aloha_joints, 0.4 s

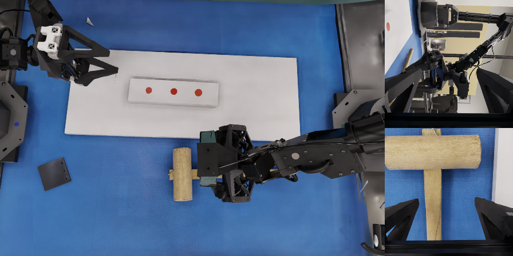R joints 18 6 35 -19 22 32, -95 -70 58, 0 46 -89, 100 3 2, 66. L joints 43 -3 72 47 -79 -106, 92 149 173, -4 -100 -1, 1 -1 100, 66. Camera -138 -2 666, 20 -3 -98, 1 -100 4
[0.754, -0.052, 1.253, 0.814, -1.378, -1.857, 1.00, 0.317, 0.106, 0.616, -0.333, 0.380, 0.565, 1.00]

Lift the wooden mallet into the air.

[0.760, -0.065, 1.250, 0.814, -1.375, -1.853, 1.00, 0.344, 0.121, 0.598, -0.376, 0.354, 0.620, 1.00]
